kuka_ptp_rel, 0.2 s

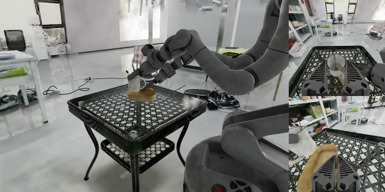R joints -38 0 -8 -98 8 -61 5, 676 -68 45, 71 30 -64, 25 -95 -16, 4. L joints 35 6 15 -116 -11 74 -1, 667 48 161, 76 -30 -58, -37 -93 0, 77. Camera 185 951 441, 40 -84 -36, -91 -42 0

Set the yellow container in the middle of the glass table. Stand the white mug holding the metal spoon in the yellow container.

R: PTP_REL {A1 0.80, A2 -0.24, A3 -0.28, A4 1.48, A5 -0.06, A6 0.52, A7 0.45}
R: GRIP(0.0)
L: PTP_REL {A1 0.10, A2 -0.18, A3 0.25, A4 0.14, A5 0.12, A6 -0.22, A7 0.21}
L: GRIP(72.1)
